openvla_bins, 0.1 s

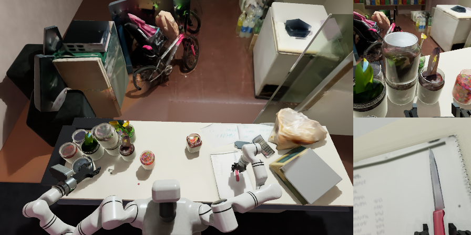R 386 341 1309, -1 56 83, 99 10 -5, 37. L -446 264 1099, 34 -29 89, 92 31 -25, 62. Camera 1302, 1 -56 -83

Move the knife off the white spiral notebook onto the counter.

128 128 128 128 128 128 147 128 128 128 128 128 128 255
